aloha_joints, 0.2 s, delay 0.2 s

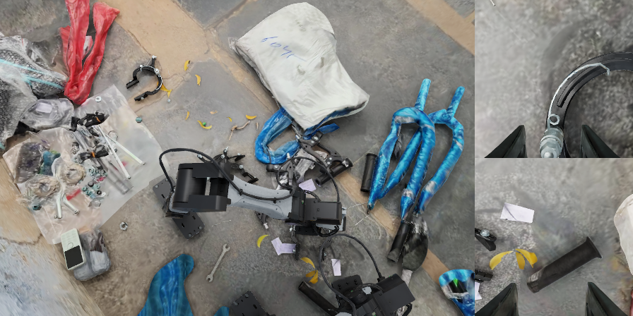R joints -9 73 63 -70 2 11, 231 -253 157, 16 -5 -99, -34 -94 0, 47. L joints -42 105 66 -27 0 1, 305 -66 53, 29 -27 -92, -68 -73 0, 39. Camera 67 -7 1068, 16 22 -96, 81 -59 0
[-0.738, 1.826, 1.147, -0.478, 0.006, 0.016, 0.40, -0.159, 1.276, 1.096, -1.228, 0.027, 0.188, 0.48]

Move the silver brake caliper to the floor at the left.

[-0.737, 1.831, 1.136, -0.479, 0.003, 0.012, 0.40, -0.159, 1.276, 1.096, -1.228, 0.027, 0.188, 0.49]
